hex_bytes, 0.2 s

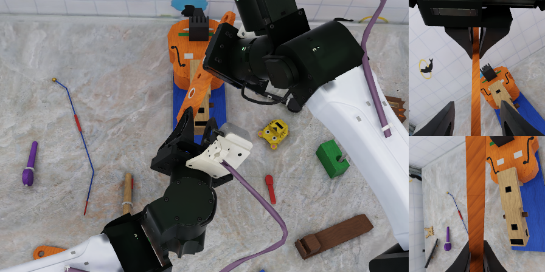R 27 557 425, -44 74 51, 82 56 -11, 9. L 6 572 328, 11 6 99, 83 55 -13, 38. Camera 841, 2 88 47, 100 -2 0

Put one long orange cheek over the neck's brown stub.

7FD7FC80380180B800FFF8038038038037EE80D939
